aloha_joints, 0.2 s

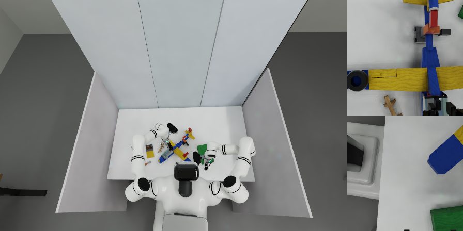R joints 54 79 -163 -103 64 61 -11, 217 -173 109, -4 -2 -100, 100 5 -4, 61. L joints -72 -95 154 48 81 63 190, 346 100 112, -13 -12 -98, -74 -65 18, 23. Camera -90 41 1522, 46 2 -89, 0 -100 -2
[-1.258, -1.659, 2.695, 0.846, 1.421, 1.094, 3.318, 0.37, 0.943, 1.372, -2.838, -1.793, 1.117, 1.073, -0.197, 0.98]

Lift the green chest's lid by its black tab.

[-1.258, -1.659, 2.695, 0.846, 1.421, 1.094, 3.318, 0.39, 1.033, 1.452, -2.899, -1.576, 1.219, 1.006, -0.354, 1.00]
